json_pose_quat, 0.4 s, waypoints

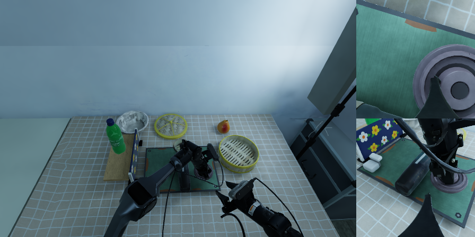R 209 -158 205, 75 51 -43, 56 -83 1, 54. L 354 -112 103, 13 -33 -93, -96 -29 -3, 44. Camera -109 44 925, 70 -4 -71, -4 -100 1
{"right": {"position": [0.209, -0.158, 0.205], "rotation": [0.155, -0.808, -0.251, -0.510], "gripper": 0.054}, "left": {"position": [0.354, -0.112, 0.103], "rotation": [0.097, 0.788, -0.588, 0.154], "gripper": 0.044}}

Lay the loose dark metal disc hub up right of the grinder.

{"right": {"rotation": [0.157, -0.809, -0.254, -0.506], "gripper": 0.055}, "left": {"position": [0.354, -0.120, 0.069], "rotation": [0.098, 0.787, -0.593, 0.138], "gripper": 0.000}}
